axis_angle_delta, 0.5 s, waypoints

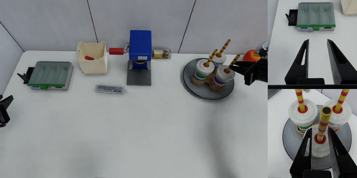R 453 -352 167, 66 56 -49, 65 -76 2, 24. L 271 388 211, 87 1 -50, 1 -100 0, 29. Camera 56 0 656, 50 2 -86, 3 -100 0

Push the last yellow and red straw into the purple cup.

right position: -3.1 -3.0 5.1; rotation: -0.19 -0.91 -0.36 1.1; gripper: 2.5
left position: 0.0 0.1 0.0; rotation: -0.01 0.13 0.99 0.2
